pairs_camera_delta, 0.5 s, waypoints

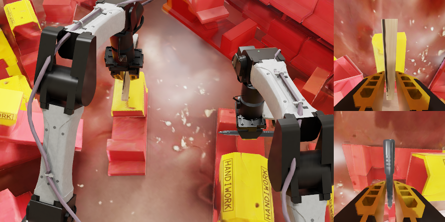R 209 55 931, 9 65 76, -5 76 -65, 13. L -113 -99 1021, -1 52 85, 100 3 -1, 18. Camera 934, 0 -58 -81

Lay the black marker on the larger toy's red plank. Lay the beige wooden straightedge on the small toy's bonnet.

R: position x=+3 y=-17 z=+3 rotation rx=+3.7 ry=+1.8 rz=+2.9 grip=-5 | L: grip=-4
